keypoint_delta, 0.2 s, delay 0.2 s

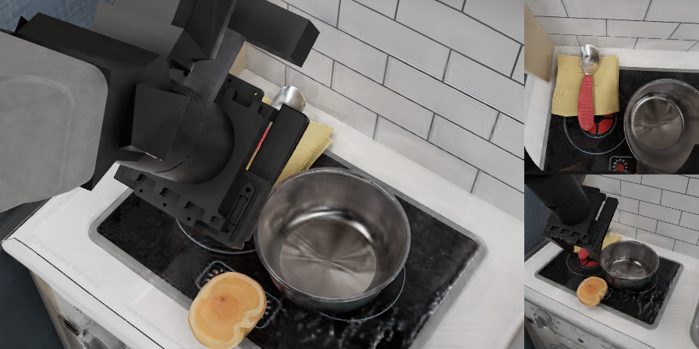R -37 529 338, 32 84 43, 83 -2 -56, 57. Camera 596, 0 82 58, 100 0 0

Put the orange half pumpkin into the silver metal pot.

R501494455490495516517496495
